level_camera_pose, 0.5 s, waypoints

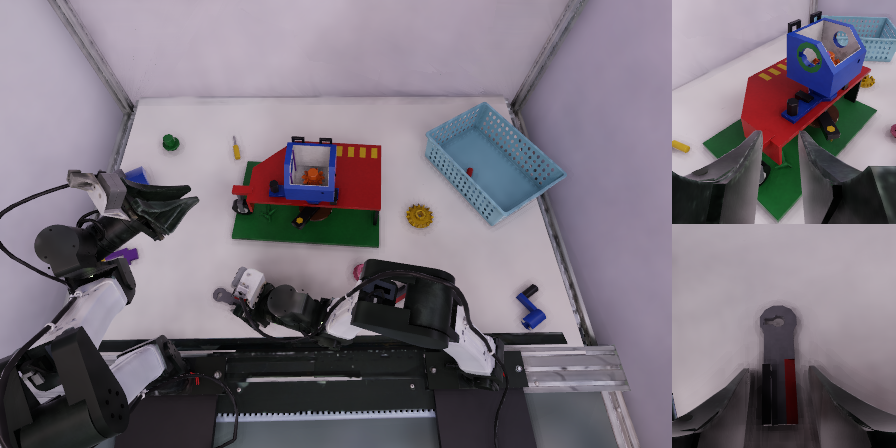R -204 818 238, -90 28 34, 36 0 93, 43. L -268 586 368, 76 -13 64, 64 0 -77, 24. Camera 837, 1 88 47, 100 -1 0
R449705310410528534536500593043 L433646342576487564564500423024

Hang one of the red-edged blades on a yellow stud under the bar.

R449704310410528535536500593000 L434647342577487563563500423023
